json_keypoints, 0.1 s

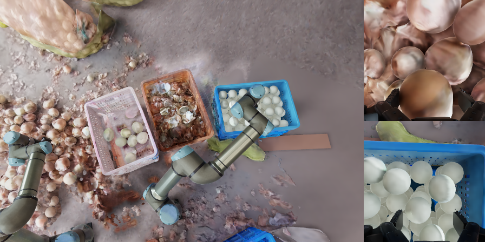R 482 -904 331, 1 -1 -100, 13 99 -1, 76. L 622 440 113, -5 -6 -100, -58 81 -2, 88. Camera 110 -401 1612, 30 -9 -95, -25 -97 1
{"right": {"points": [480.6, -902.5, 450.6, 475.6, -951.6, 331.2, 488.1, -856.4, 330.1]}, "left": {"points": [627.6, 447.1, 233.1, 590.7, 483.5, 112.2, 653.5, 396.2, 114.6]}}

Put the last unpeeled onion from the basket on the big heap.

{"right": {"points": [480.6, -902.6, 450.5, 475.6, -951.5, 331.1, 488.1, -856.6, 330.0]}, "left": {"points": [625.7, 447.9, 268.0, 588.8, 484.4, 147.1, 651.6, 397.0, 149.5]}}
